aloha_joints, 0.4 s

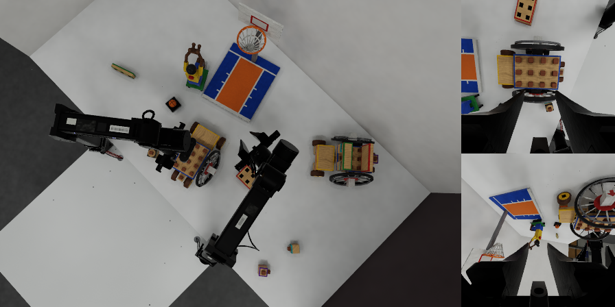R joints 12 104 113 -69 -41 112, 394 -104 240, 18 72 -67, -98 8 -19, 36. L joints -52 95 95 -78 5 20, 201 27 182, 3 -23 -97, -95 -31 4, 56. Camera 244 -179 1233, 8 7 -99, 71 -70 0
[-0.903, 1.651, 1.662, -1.358, 0.094, 0.344, 0.64, 0.202, 1.822, 1.965, -1.208, -0.719, 1.946, 0.41]

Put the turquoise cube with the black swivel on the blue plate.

[-0.968, 1.167, 1.059, -1.217, 0.017, 0.097, 0.54, 0.202, 1.822, 1.965, -1.208, -0.719, 1.946, 0.41]
